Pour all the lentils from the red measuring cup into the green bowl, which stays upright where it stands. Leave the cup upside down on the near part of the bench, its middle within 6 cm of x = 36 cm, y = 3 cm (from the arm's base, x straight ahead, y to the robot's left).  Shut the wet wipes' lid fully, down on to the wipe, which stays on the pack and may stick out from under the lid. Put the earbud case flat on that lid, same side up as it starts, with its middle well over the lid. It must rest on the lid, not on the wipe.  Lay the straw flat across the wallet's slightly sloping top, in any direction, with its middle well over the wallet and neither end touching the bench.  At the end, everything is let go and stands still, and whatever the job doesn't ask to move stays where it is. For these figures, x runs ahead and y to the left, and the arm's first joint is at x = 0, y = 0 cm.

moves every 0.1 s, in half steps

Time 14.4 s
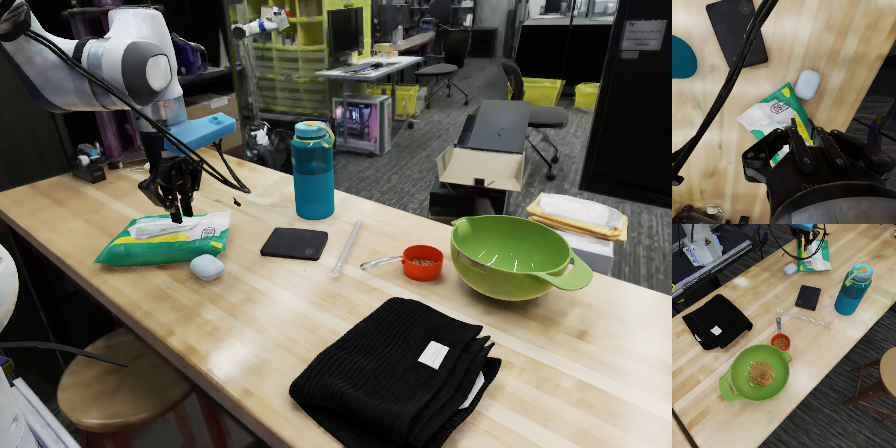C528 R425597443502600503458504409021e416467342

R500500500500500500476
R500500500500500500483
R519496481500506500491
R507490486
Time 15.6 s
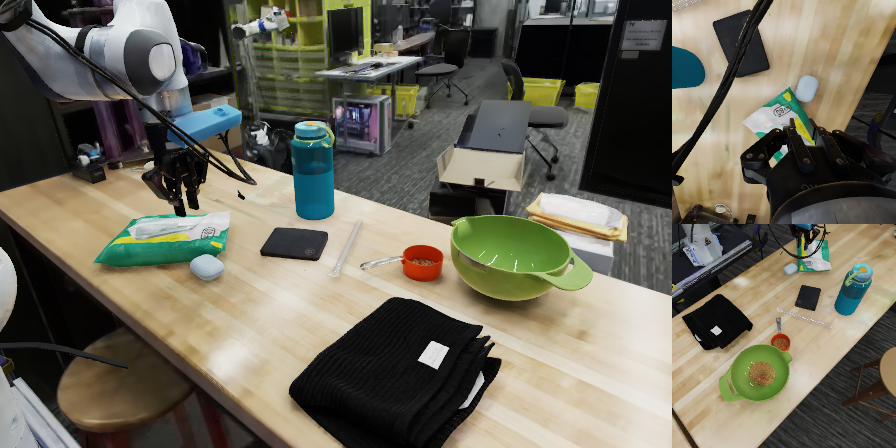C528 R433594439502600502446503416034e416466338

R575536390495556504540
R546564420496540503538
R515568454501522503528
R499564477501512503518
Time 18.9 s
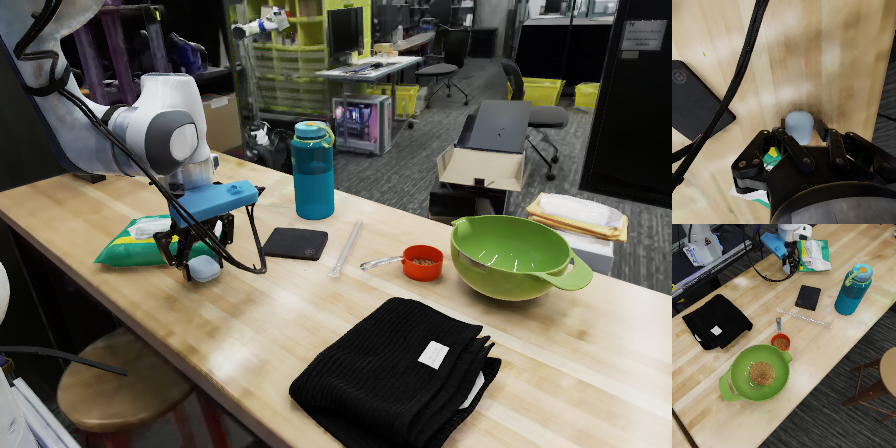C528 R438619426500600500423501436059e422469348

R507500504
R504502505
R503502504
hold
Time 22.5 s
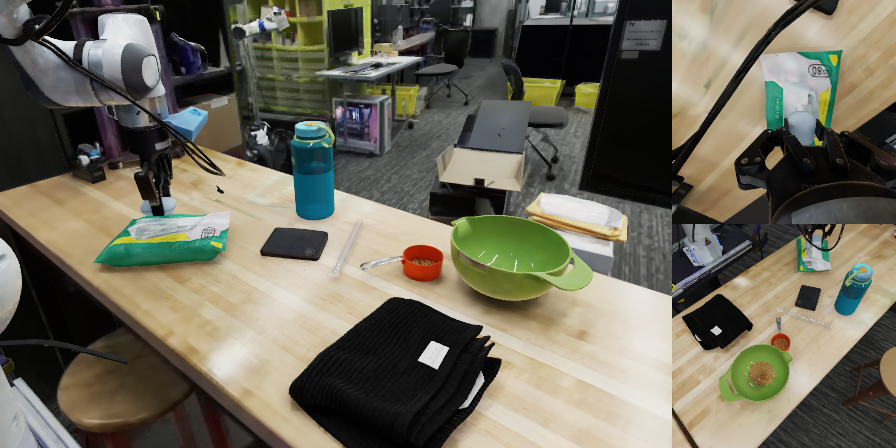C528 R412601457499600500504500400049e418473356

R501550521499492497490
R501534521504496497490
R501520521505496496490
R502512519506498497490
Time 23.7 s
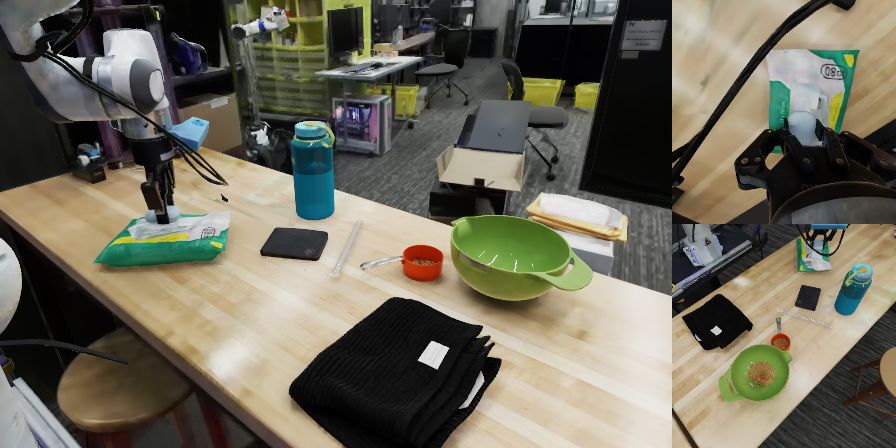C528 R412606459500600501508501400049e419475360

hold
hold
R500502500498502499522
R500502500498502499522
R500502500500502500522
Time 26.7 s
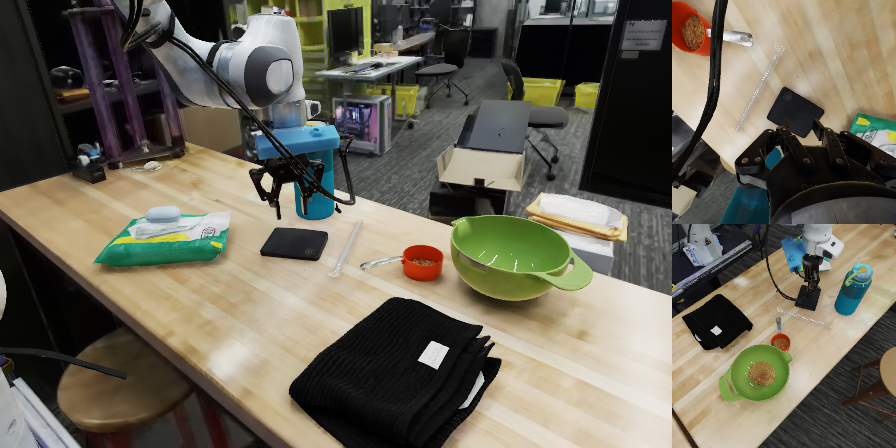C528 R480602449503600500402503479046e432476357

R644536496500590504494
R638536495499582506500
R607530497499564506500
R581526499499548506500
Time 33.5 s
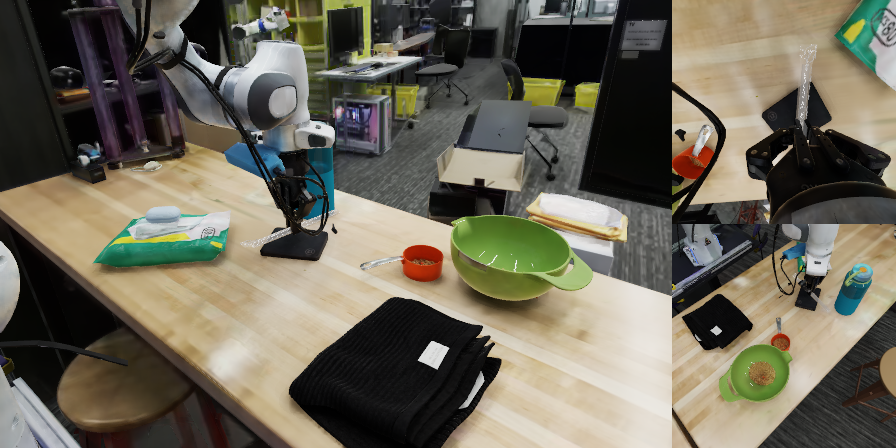C528 R478612452500600499435501576011e431481365

R505532494500510500490
R505522498500506500490
R504514502
R501510503
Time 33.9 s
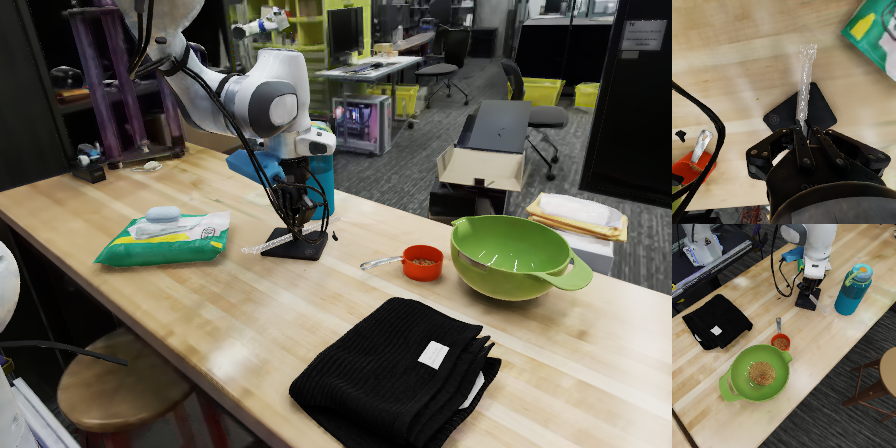C528 R478615452500600499436501577011e432482366

R501508503
R501508503
R501508503
R499506502
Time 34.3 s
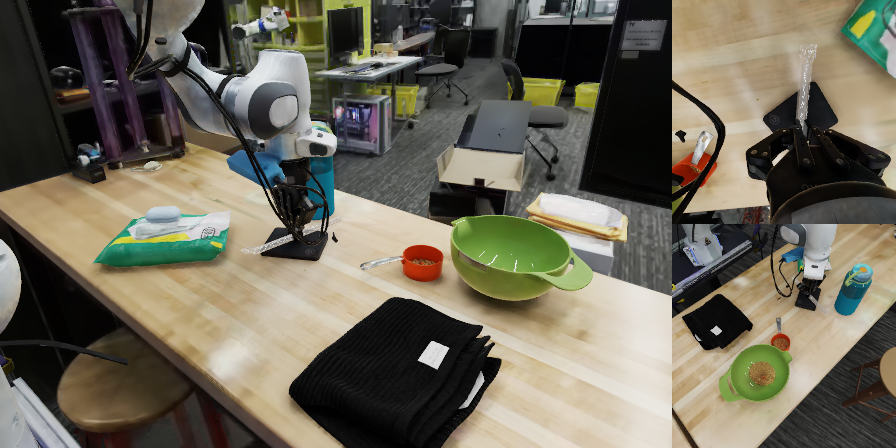C528 R478615452500600499438501578011e431482366

R499504502
hold
hold
hold
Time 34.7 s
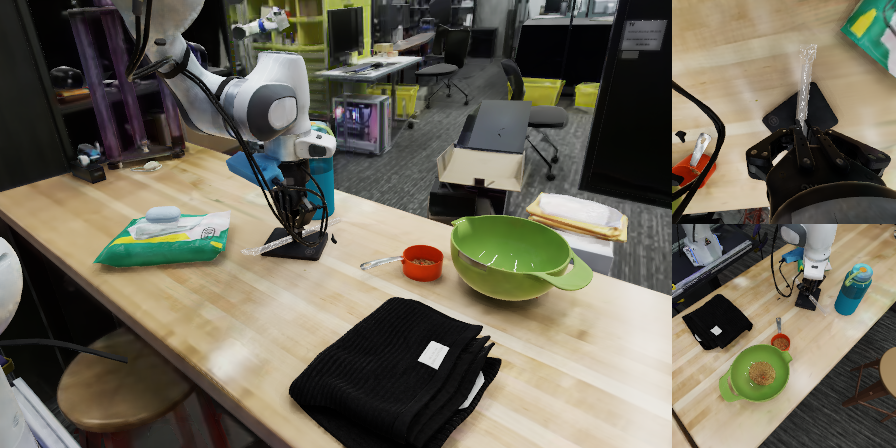C528 R478616452500600499438501578011e431482367

hold
R501498503500500500524
R501498503500500500524
R501498503500500500524
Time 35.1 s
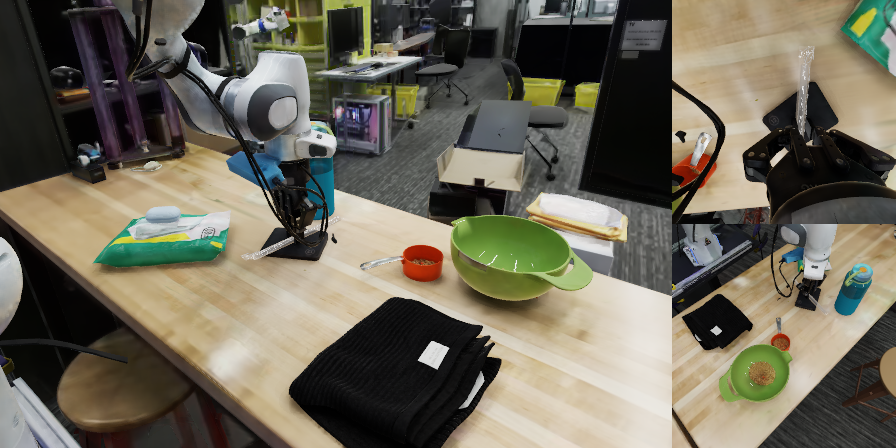C528 R478616452500600499438501578022e431482367

R499500502500500500514
hold
hold
hold
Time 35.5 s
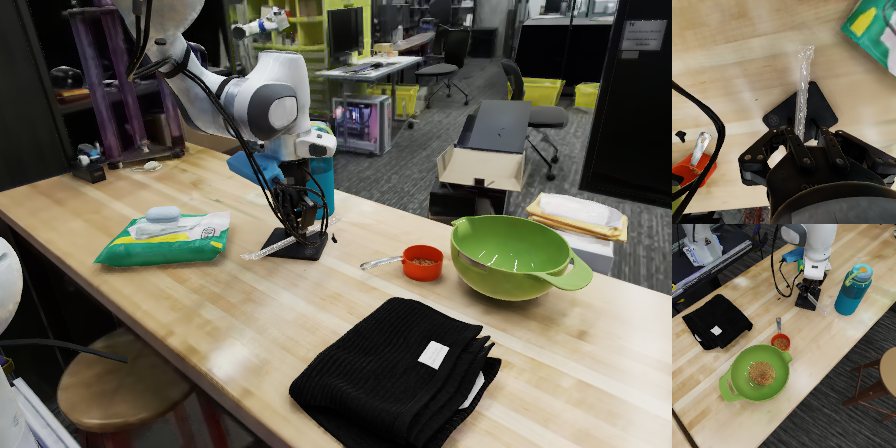C528 R478616452500600499438501578036e431482367

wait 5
R500478500
R500454500
R523436478506510485500
R546422450512518472500
R575436413520530452506
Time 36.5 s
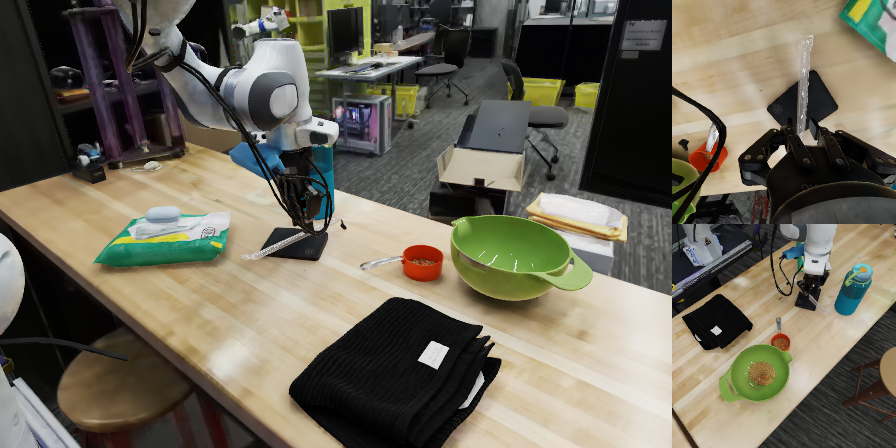C528 R485609452510599503443503582037e429480364

R585456388525536443506
R551476398520528456505
R534490407519526463500
R519492429519520472500
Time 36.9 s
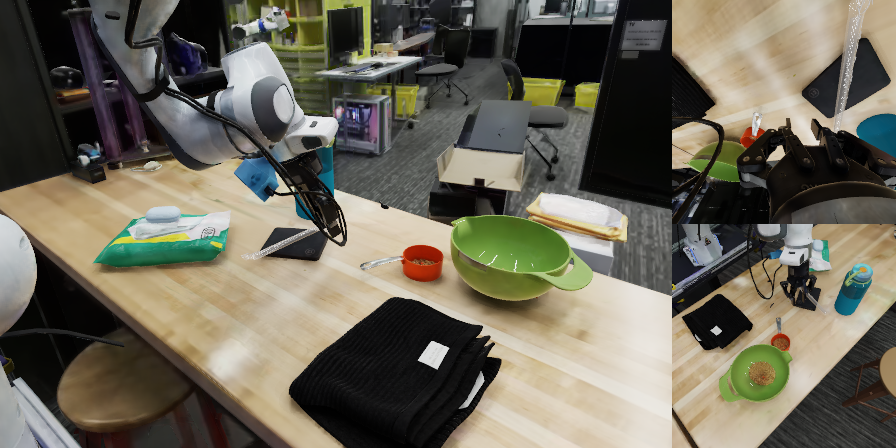C528 R498606440537593508459508591042e425475358

R530492434519522467500
R529492436519520472500
R536496435518522469507
R530498446516518474507
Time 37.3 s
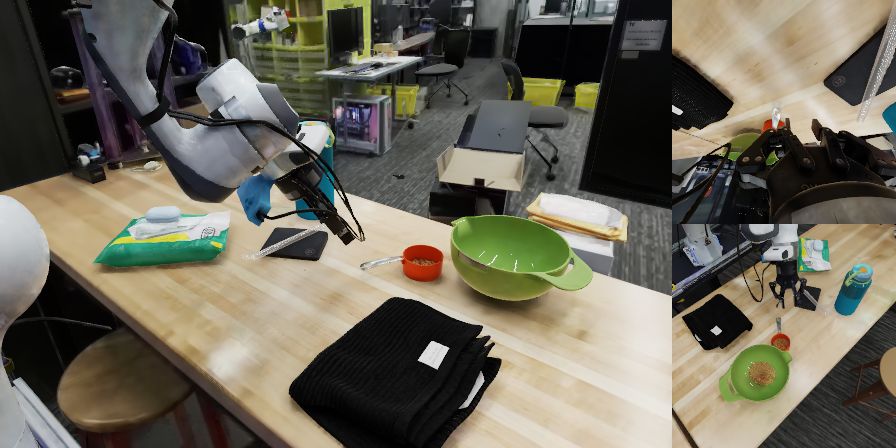C528 R504604432552585511470506595044e421474357

R537506447515520472505
R533504458513516475500
R534506461510514476500
R535506464507512477500
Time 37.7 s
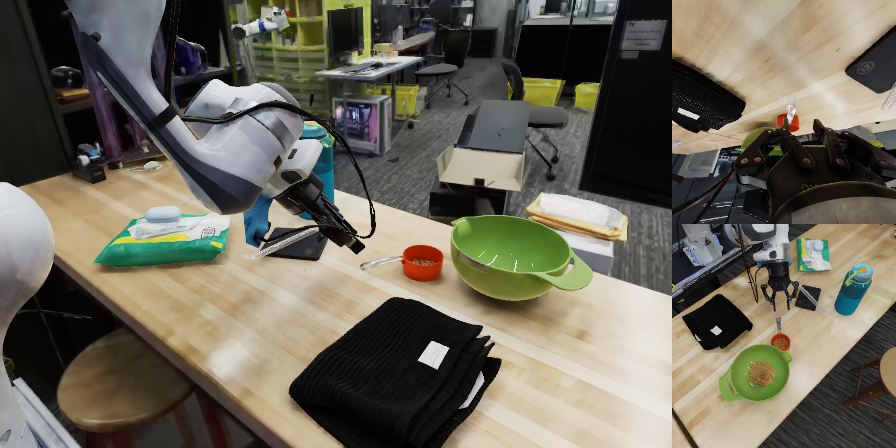C528 R509604425563576512480501598049e413477363

R526504475505508482500
R518502487501504489500
R511502497
R505502496
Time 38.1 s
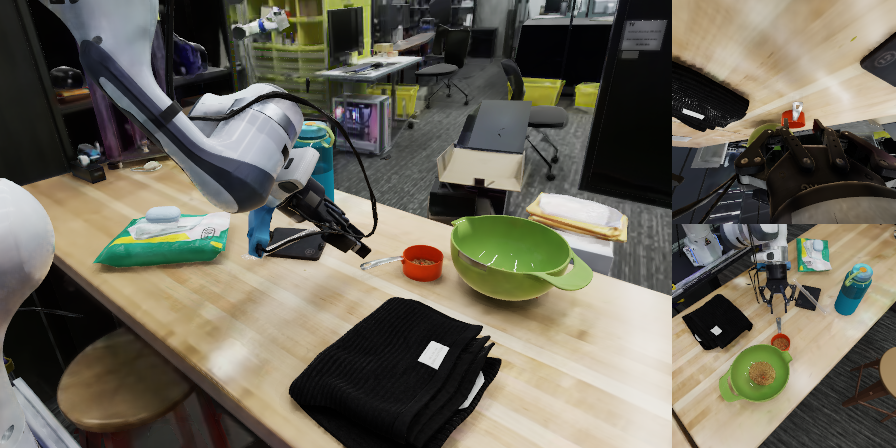C528 R512604423570571510485500599049e405483371

R503500495
R501500494
R498500495
R498502495
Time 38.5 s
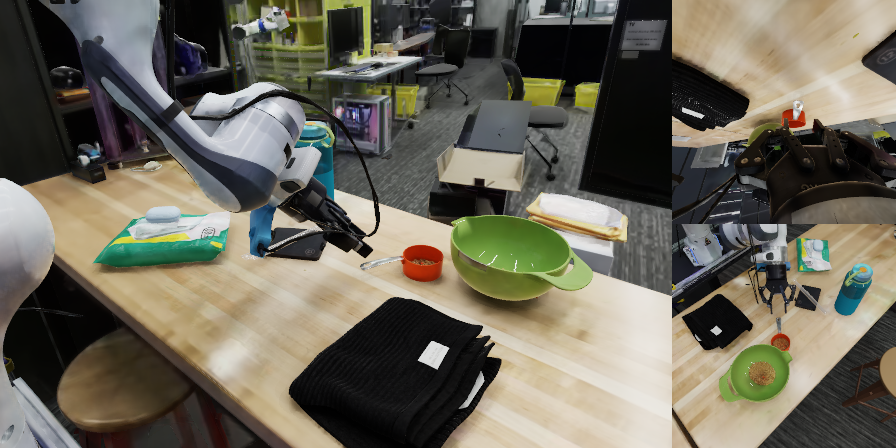C528 R512604423570571511485500599049e405483371

R497504496
R497504496
R497502496
R499502497
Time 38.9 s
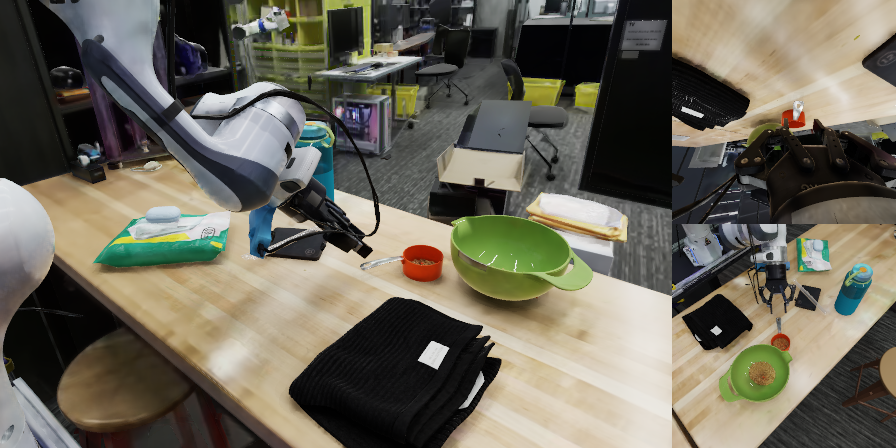C528 R512604422570571511484501599049e405483371

hold
hold
hold
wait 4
R499518502
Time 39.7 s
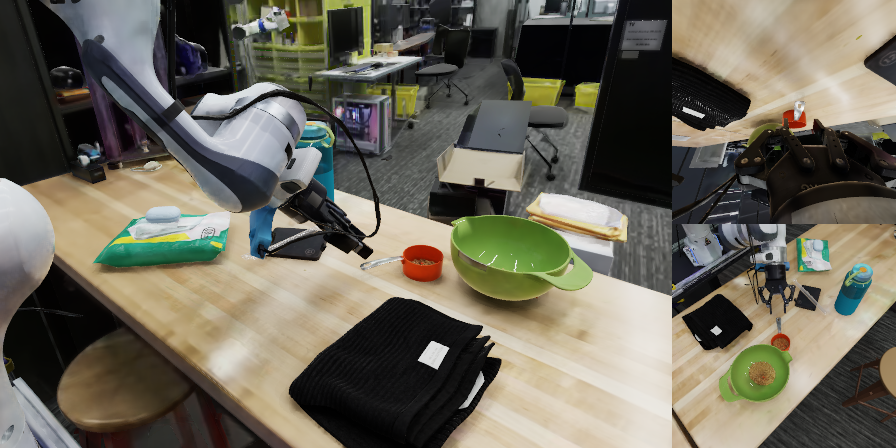C528 R512604422569571511484501599049e405483371

R504536502
R506548501
R514552507
R517548511e530526529
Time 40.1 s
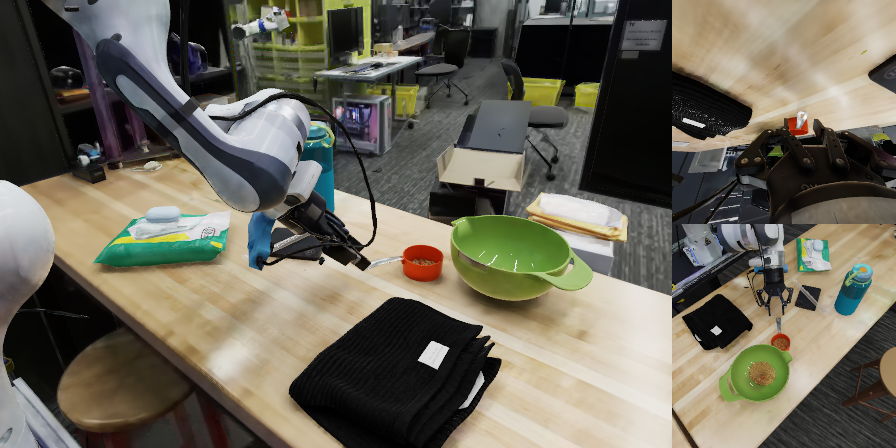C528 R511609420568573511484499599049e406486374

R515542515e538514518
R516534513
R512526511
R510514512501500494480e531494496
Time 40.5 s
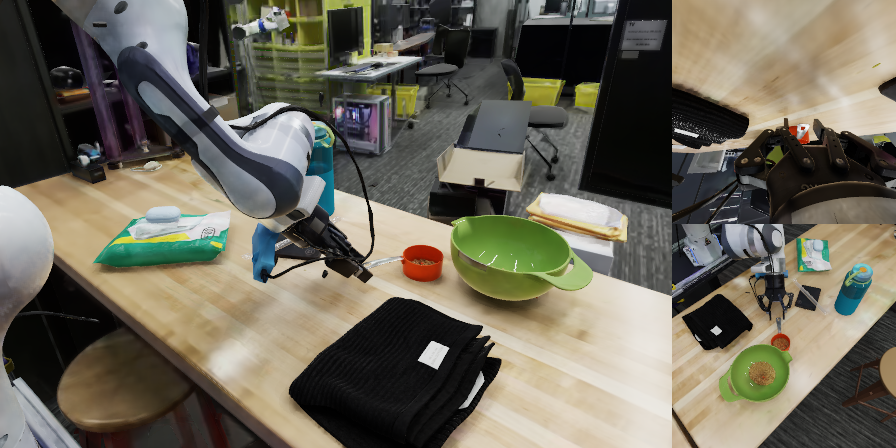C528 R512615421568573510484500599049e411488377

R508508511501500494480e524492492
R506502510500500496483
R505496507502500496494
R504496505
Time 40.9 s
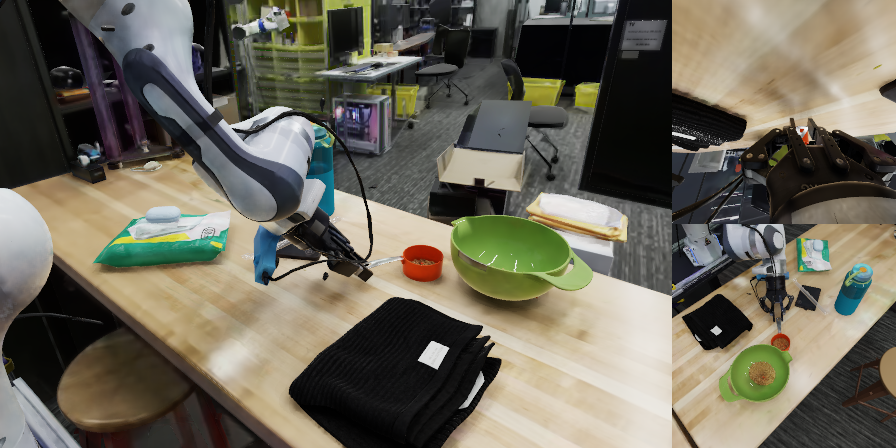C528 R513616422568572511485500599029e413487376

R505496503
R504500502
R502500501
hold
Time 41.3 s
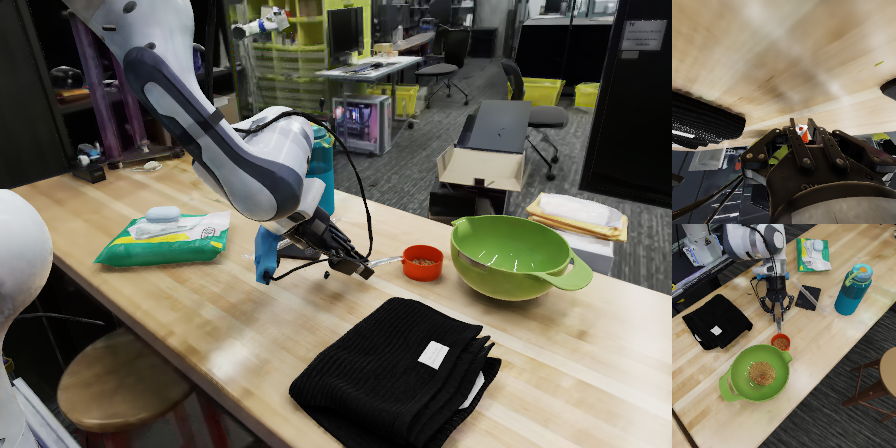C528 R513616422569571511484500599029e414486375

hold
hold
R500502500500500500471
R500502500500500500471
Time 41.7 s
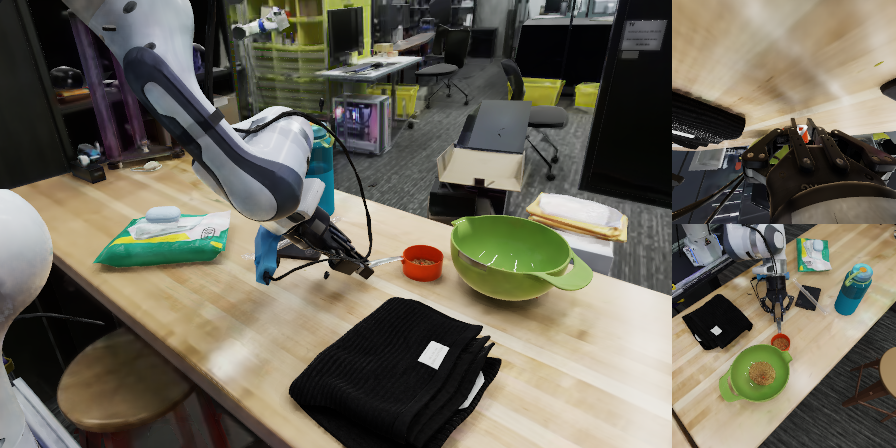C528 R513616422569571511484500599026e414486375

R500502500500500500475
R500502500500500500480
R500502500500500500480
R500502500500500500480
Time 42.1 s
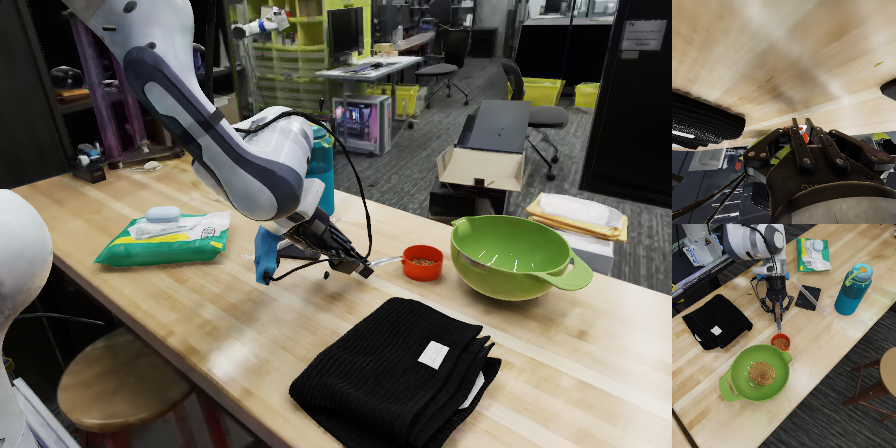C528 R513616422570571511484500599021e414486375

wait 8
R495478502496496498490
R489456503493494496490
R480418508489490494490
R469384507485486494490e486412387
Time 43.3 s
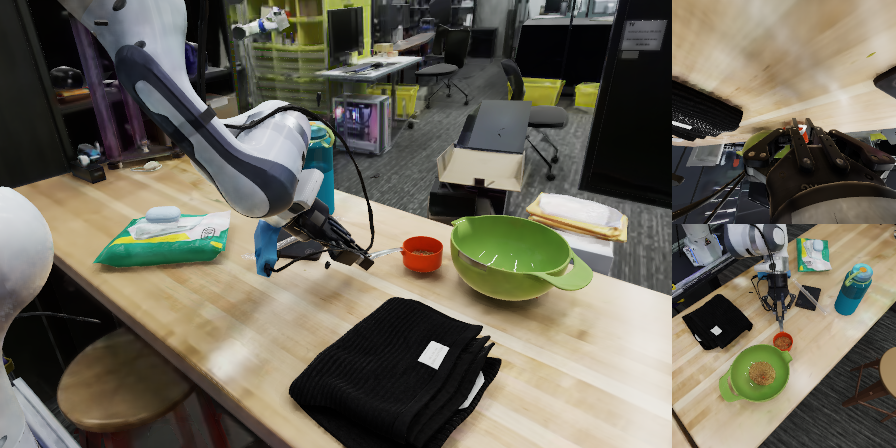C528 R513611425571569511482503598021e412484372

R460364499483484493490e510390341
R451360490481484497490
R464370470476480499490
R479386453469476500490
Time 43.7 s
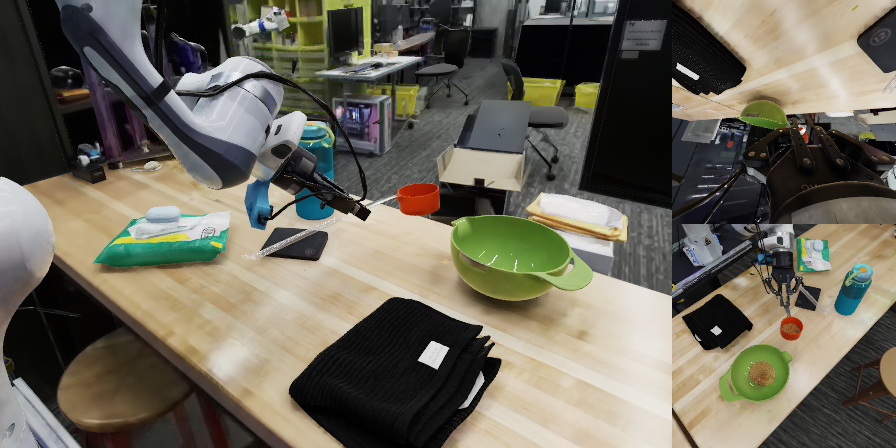C528 R512588428578561511475515596021e413472354

R516434430461474498490
R547474418456470498490
R572504413454468494490
R590514414450466488490
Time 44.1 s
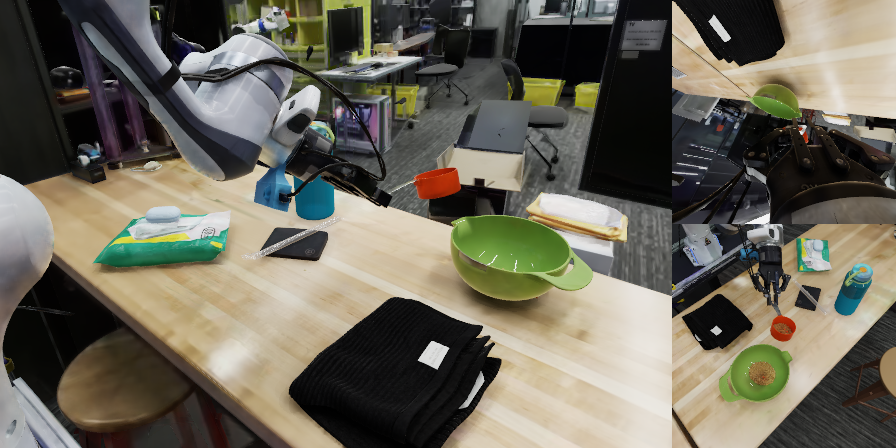C528 R520581419580559510465532588021e424466337

R597514422448466482490e479516566
R605510428448466478490e475526591
R611506434448466475490
R614506440448466475490
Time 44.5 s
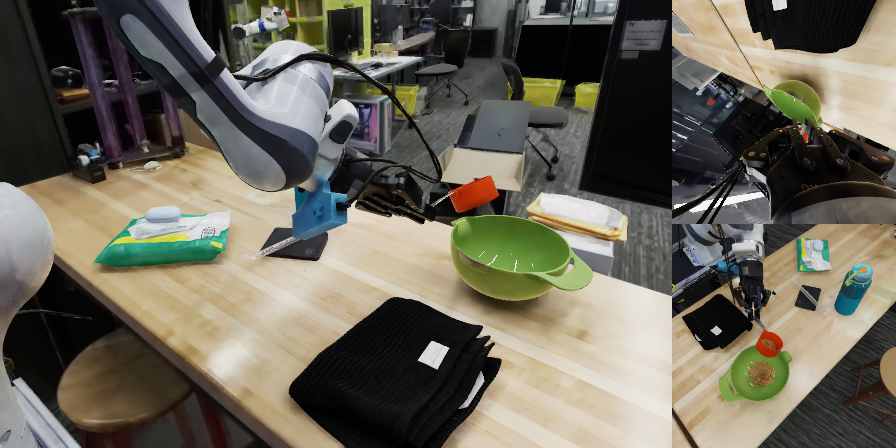C528 R537581404585552511456558569021e424469345

R614508442449468476490
R613510443449470476490
R610512444453470478490
R609512446454472481490e553538550
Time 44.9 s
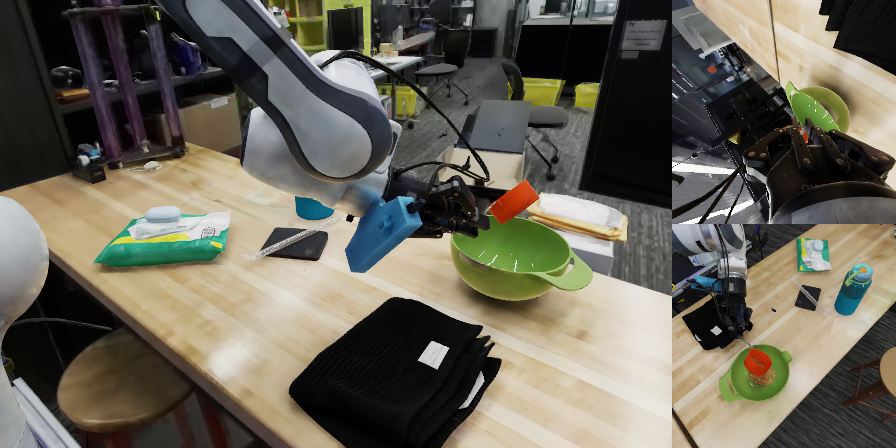C528 R554581394589543514456578544021e427473354

R591510455464478483490e551530531
R573508463471484487490
R543506482481490493490
R520506497490494497490
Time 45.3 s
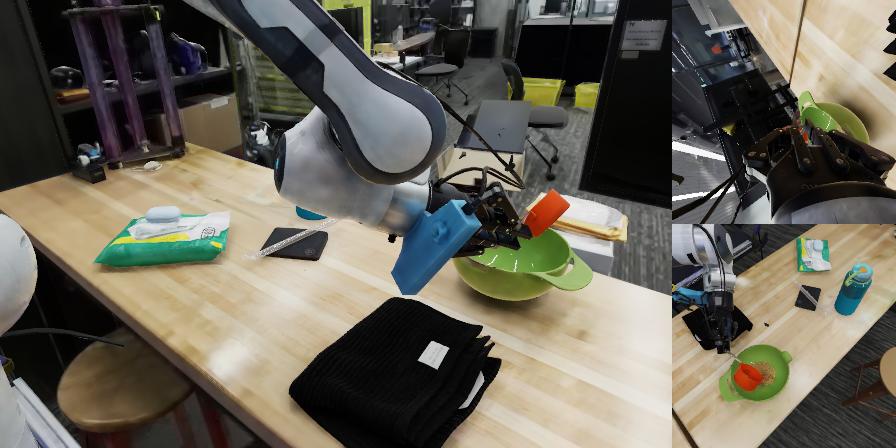C528 R565582388591539516458586529021e434476356

R507506504
R502506505
R502506501
R504506497
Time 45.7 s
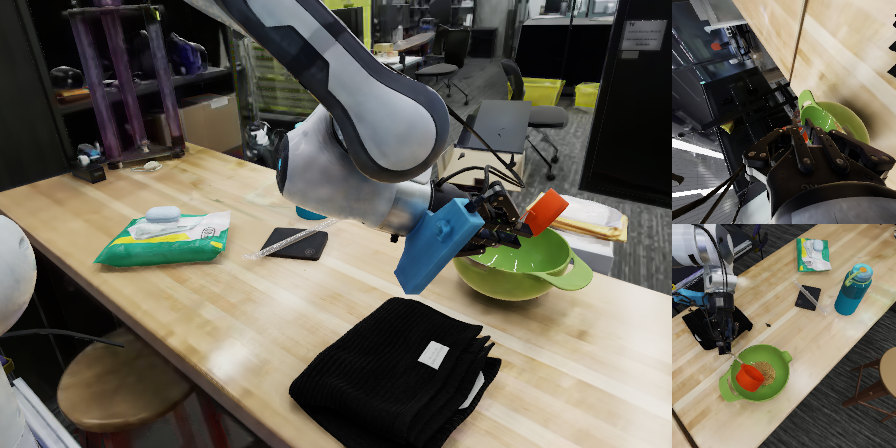C528 R565582389591539517458586528021e434476357

R502506496
R502504496
hold
hold
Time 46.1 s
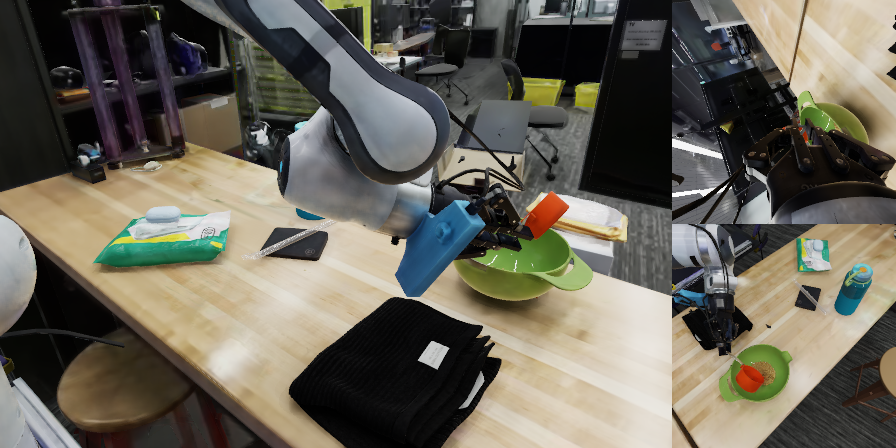C528 R566583389591539517458587527021e434477358

hold
hold
hold
hold
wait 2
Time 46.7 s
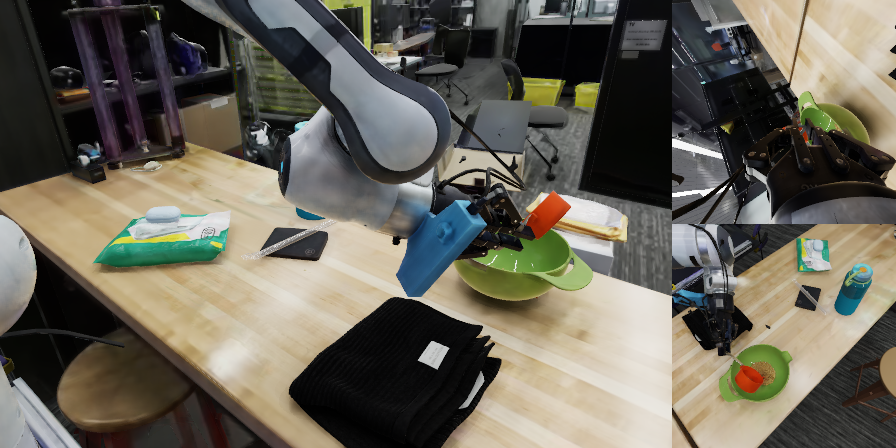C528 R566583389591538516458587527021e434477358

hold
hold
hold
hold
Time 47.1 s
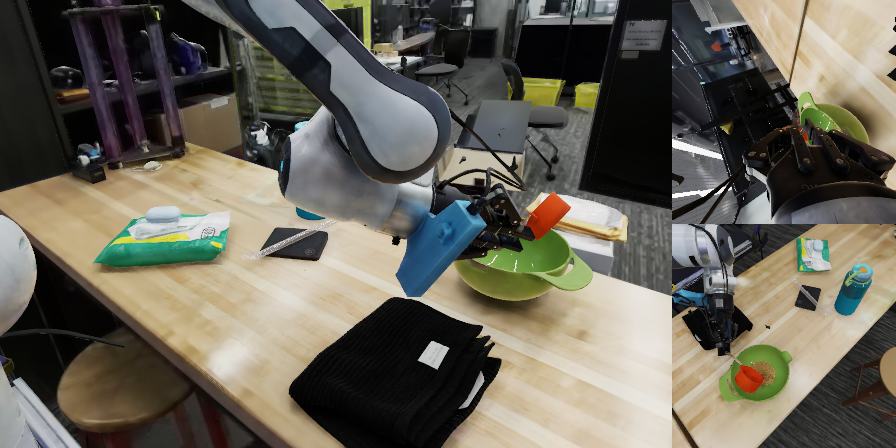C528 R566583389591539516458587527021e434477358

hold
hold
hold
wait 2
R500500500493500496490
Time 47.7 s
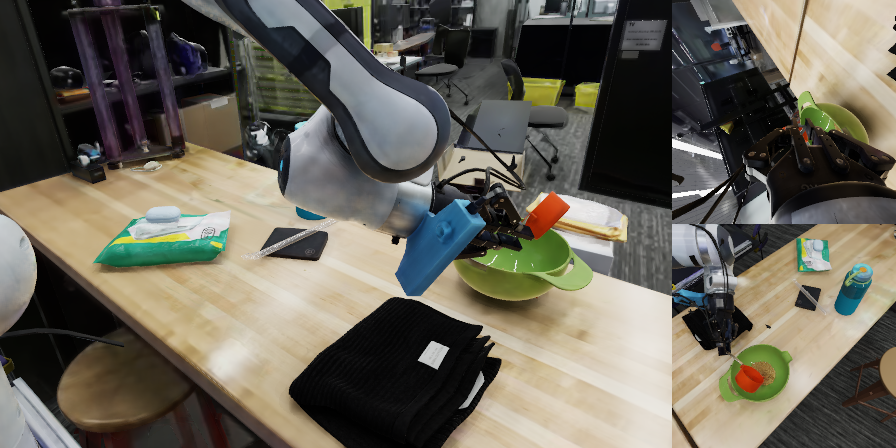C528 R566583389591539517458587527021e434477358

R500498500488496494490
R500500500473492486490
R499502497464488479490
R500504496453486473490e490508520
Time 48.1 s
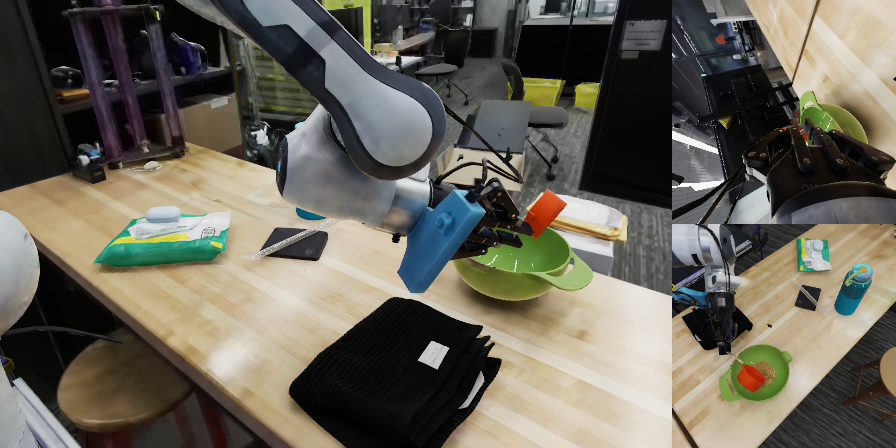C528 R566581390591537517460590520021e432478360

R501506494449484469490e492510520
R499506493447482468490
R499504493444482469490
R495504502442484468490
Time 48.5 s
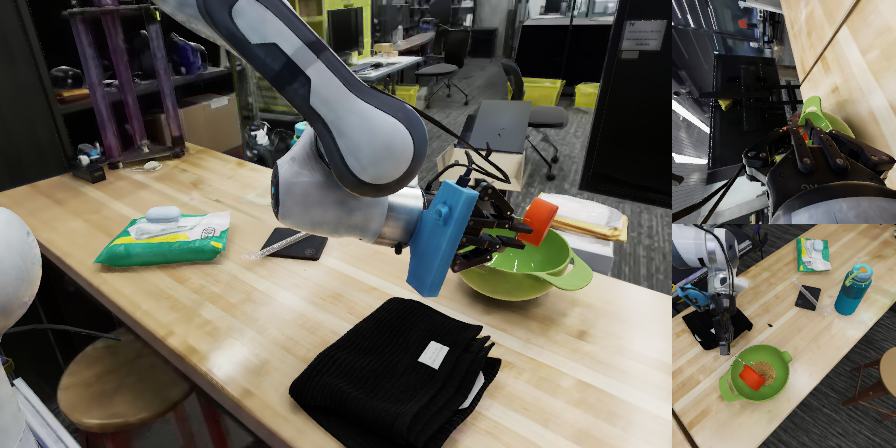C528 R566582390595528517474596491021e430480364

R492502507442484468490
R489502512441486465490e470530550
R485502515441488465490e466536552
R485500515441490465490
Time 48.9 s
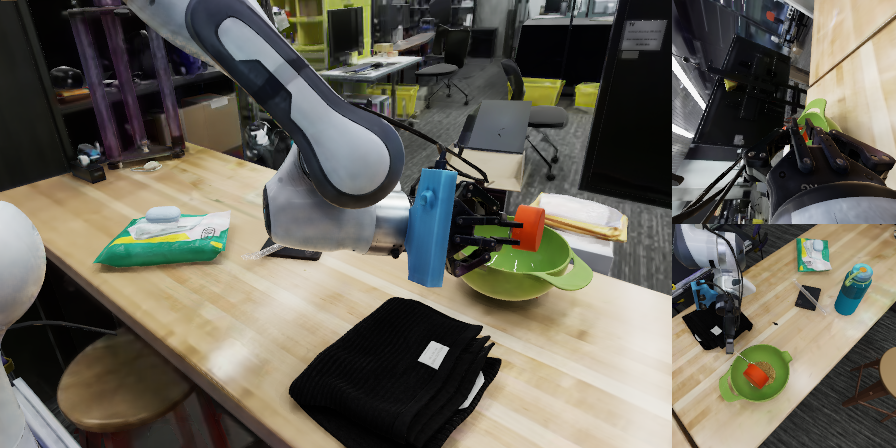C528 R564582393597519518489593464021e426483370

R484498514441490465490
R483496516440492464490
R482496518440494464490
R479498518440496464490
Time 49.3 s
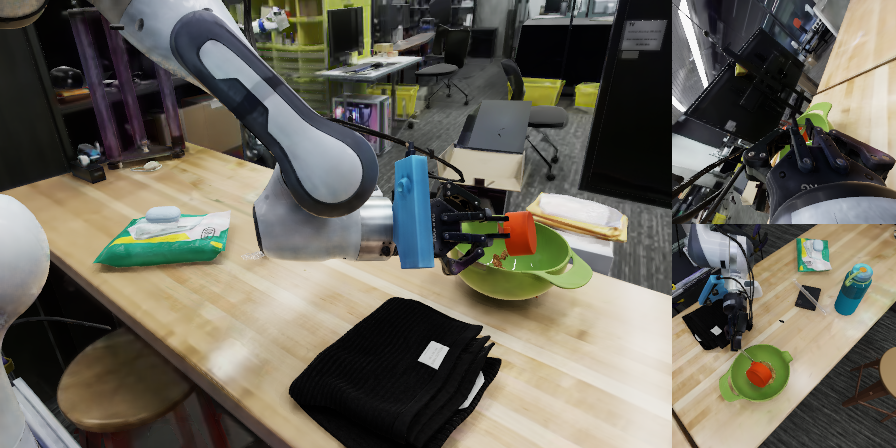C528 R561582397598510518503580440021e420489377

R477498522440498464490
R477498518443498466490e452556549
R481496515447498468490e458552541
R486496506457500473490
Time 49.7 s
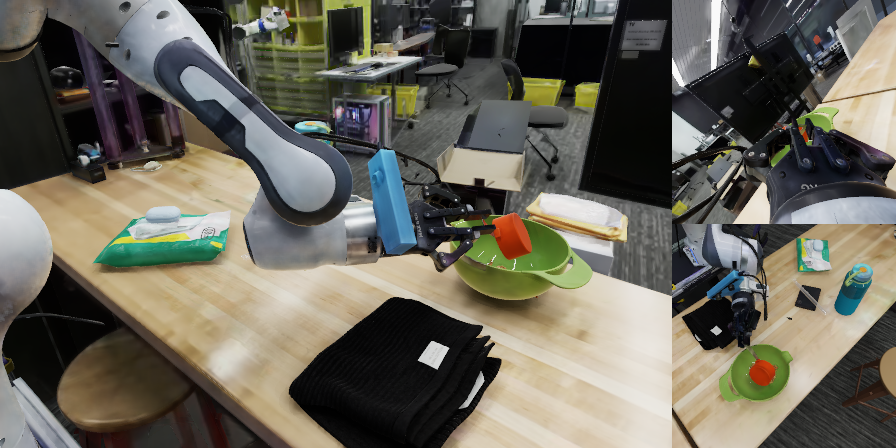C528 R557582402598501519514562423021e413496384

R491496500466500478490
R495496493476502485490
R499496488485502490490
R500496487490502493490
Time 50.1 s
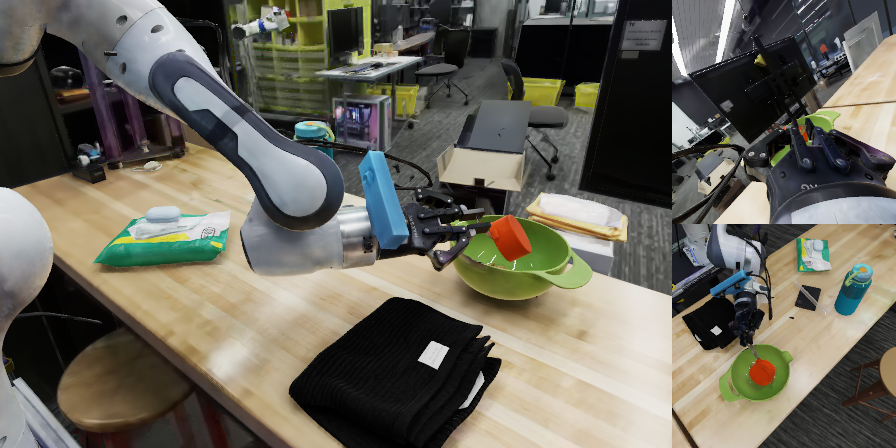C528 R556582403598498520518553417021e410500386

R503494486492502494490
R502496488494502495490
R502496488494502495490
R499498488496502495490
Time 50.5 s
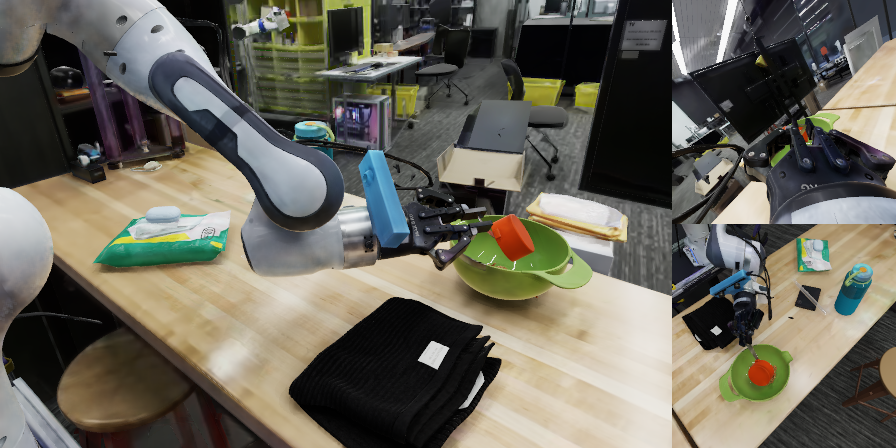C528 R556581402598497519518551416021e410500386

R500500491
R498502495
hold
R499504502
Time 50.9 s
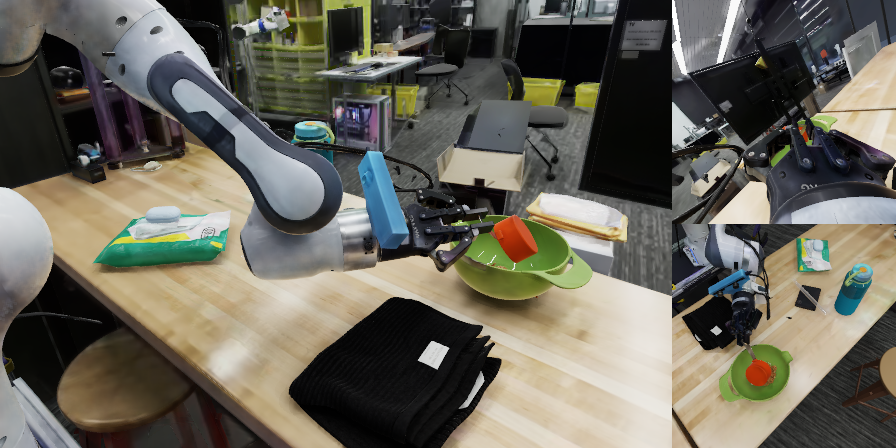C528 R556581401598496519518550415021e410500386

R499504502
R499504502
R499504502
hold
hold
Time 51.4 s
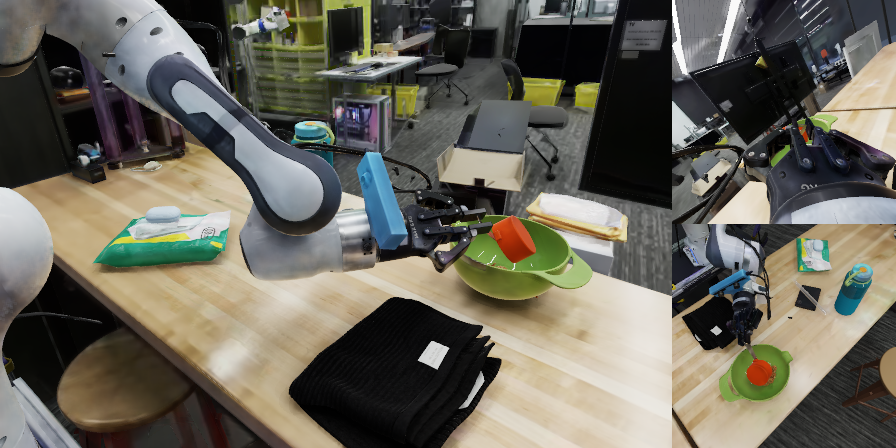C528 R556581402598496519518550415021e410500386

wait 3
R498480499
R494458499
R480418499
R466382500
R417386500492502507490
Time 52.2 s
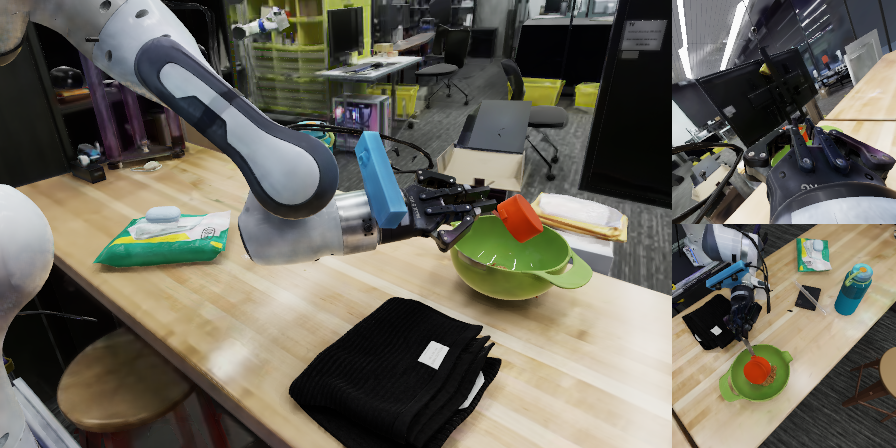C528 R555569402598491518520549415021e405495382

R376408496486504513490e405376358
R337462492479506518490e385400361
R316508490477508522490
R310534489474508520490
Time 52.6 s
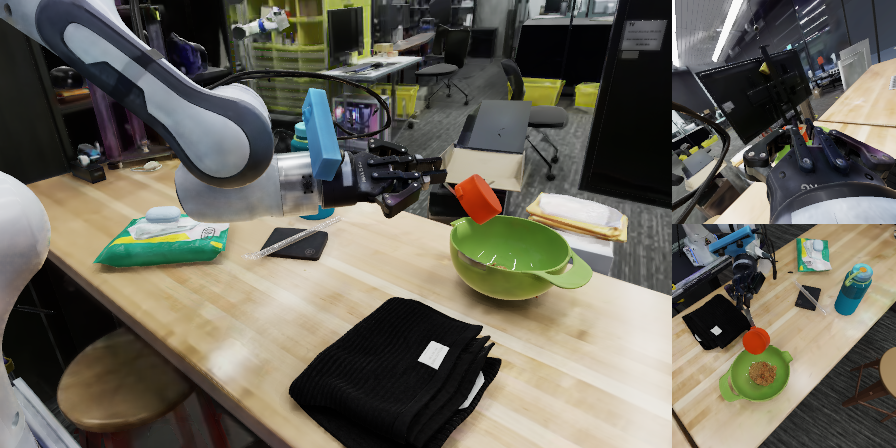C528 R538561401599497515515542410021e391484368

R313534491472506515490
R321522493472506510490
R327508494473506509490
R331498496473506504490
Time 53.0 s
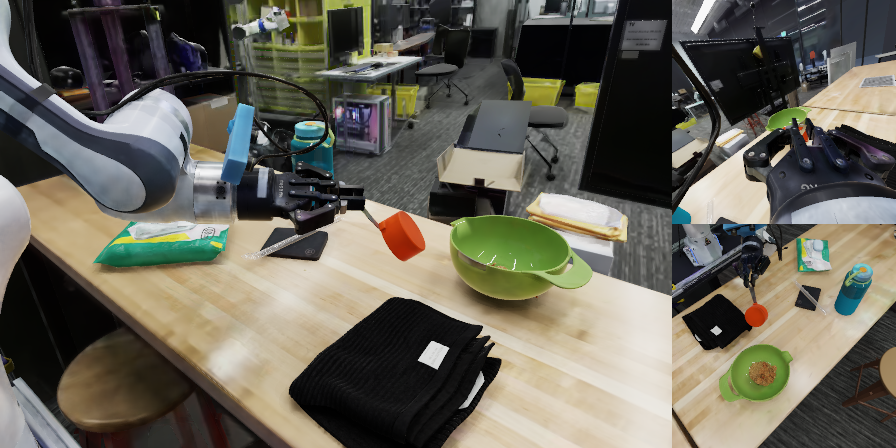C528 R507570399599510507505526403021e370484351

R331494500475504505490
R330494502475504505490
R332494503478504504490
R334506502477504506490
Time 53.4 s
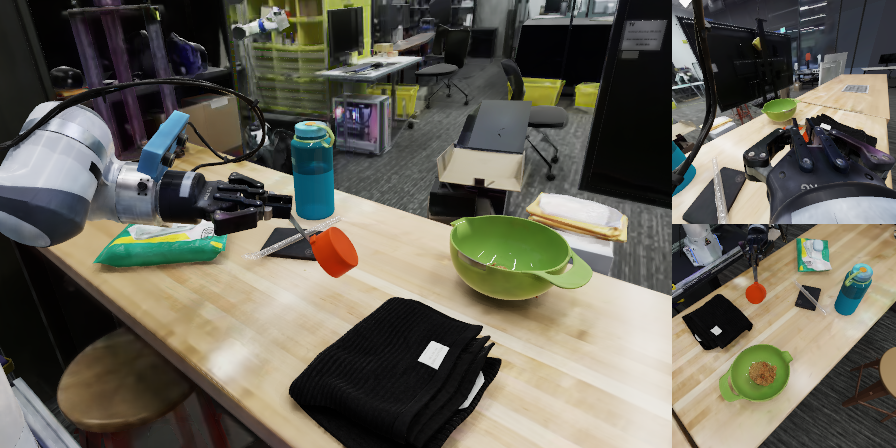C528 R481572398599513502500510401021e358486332

R336522503478506509490
R374552504484504510490
R411576510491504509490
R453572516499504506490
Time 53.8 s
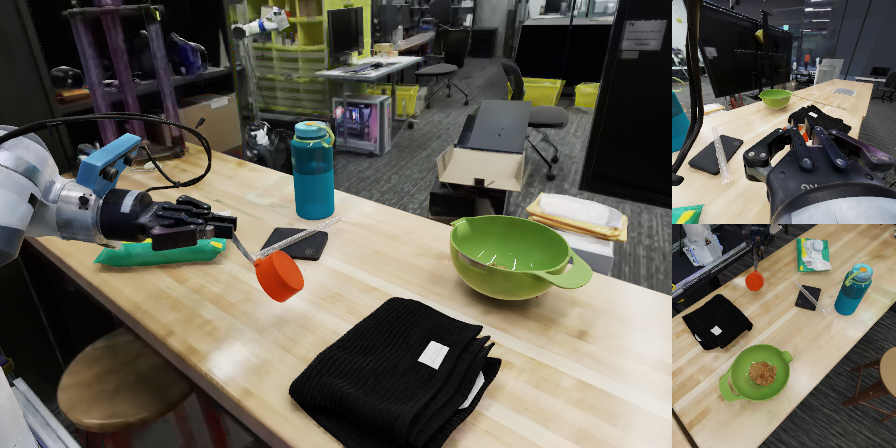C528 R463579396599514499500498400021e359483323

R480562521506504505490
R485548524512504506490
R480542526515504510490
R461542527517502515490
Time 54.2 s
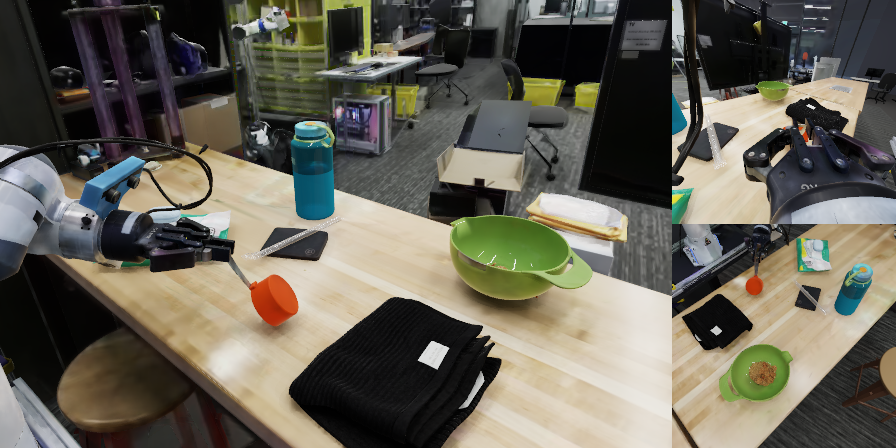C528 R460589395599517496497494400021e359484332

R445546528516500522490
R437554526518500527490
R432564523516500531490
R434572522517502533490
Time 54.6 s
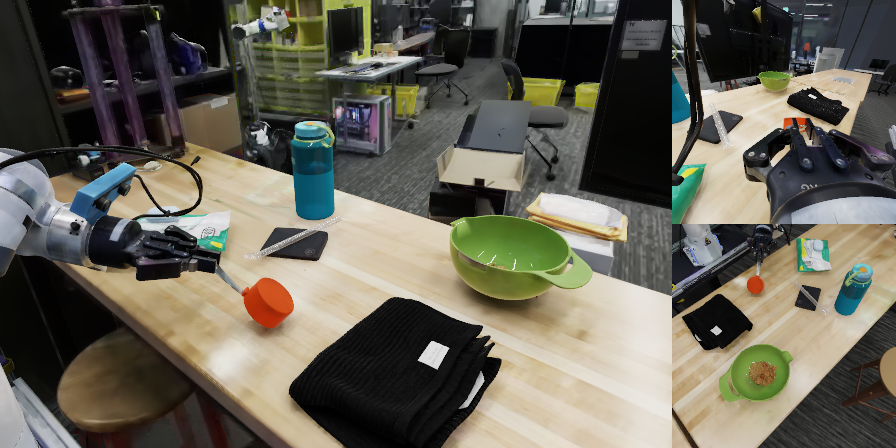C528 R454595396597524497498494400021e361483333

R437578521516502535490
R446578522516504535490
R454576519517504533490
R463570519516504531490
